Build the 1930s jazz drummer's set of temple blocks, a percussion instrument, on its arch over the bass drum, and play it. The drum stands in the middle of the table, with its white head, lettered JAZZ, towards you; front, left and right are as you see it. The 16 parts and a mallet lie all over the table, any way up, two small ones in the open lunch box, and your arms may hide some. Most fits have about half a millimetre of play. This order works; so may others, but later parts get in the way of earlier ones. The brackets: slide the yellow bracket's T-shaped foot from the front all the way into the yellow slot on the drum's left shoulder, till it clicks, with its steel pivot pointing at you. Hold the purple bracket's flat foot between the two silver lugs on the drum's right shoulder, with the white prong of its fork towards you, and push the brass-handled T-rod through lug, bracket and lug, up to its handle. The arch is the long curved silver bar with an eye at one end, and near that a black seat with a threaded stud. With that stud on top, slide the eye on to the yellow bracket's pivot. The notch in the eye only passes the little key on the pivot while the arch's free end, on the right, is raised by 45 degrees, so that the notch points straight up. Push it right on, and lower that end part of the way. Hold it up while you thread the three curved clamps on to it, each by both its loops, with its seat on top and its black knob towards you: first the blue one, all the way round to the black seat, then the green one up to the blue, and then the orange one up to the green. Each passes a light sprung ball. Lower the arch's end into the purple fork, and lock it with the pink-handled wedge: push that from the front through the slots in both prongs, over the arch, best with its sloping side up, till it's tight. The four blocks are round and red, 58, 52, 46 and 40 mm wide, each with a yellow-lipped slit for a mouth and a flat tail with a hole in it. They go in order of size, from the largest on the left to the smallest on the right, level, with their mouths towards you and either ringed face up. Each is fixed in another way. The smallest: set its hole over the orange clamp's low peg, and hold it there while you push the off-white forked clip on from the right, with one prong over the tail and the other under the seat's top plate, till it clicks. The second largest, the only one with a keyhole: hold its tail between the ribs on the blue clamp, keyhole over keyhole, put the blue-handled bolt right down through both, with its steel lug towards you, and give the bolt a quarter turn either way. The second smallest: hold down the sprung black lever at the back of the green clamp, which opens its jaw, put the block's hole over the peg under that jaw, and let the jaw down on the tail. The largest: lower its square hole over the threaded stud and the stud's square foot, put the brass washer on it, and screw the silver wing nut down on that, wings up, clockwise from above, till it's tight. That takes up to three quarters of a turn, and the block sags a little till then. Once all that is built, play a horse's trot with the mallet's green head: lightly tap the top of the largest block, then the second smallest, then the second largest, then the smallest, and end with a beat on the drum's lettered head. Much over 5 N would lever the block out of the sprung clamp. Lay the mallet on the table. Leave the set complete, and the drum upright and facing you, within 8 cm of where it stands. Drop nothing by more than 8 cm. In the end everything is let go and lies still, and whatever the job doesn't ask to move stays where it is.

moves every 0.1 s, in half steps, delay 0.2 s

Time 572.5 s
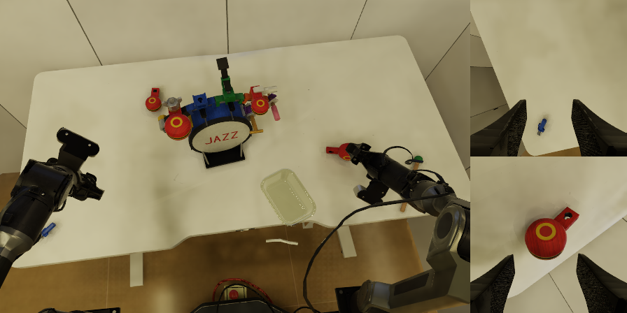C564 R581703354473564572417446517066 L411672322475589539587539469046

L452554463484514506500
L466538474489510503500
L466538474489510503500
L460544472486512504500
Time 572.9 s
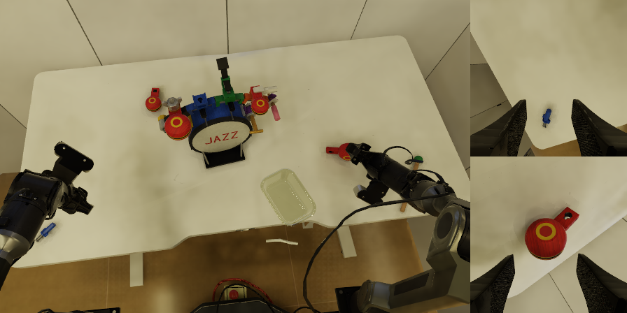C564 R581703354473564572417446517066 L404680317474591533583539459046

L452556465481514507500
L466542474486510504500
L468544474484510504500
L466544474484508504500
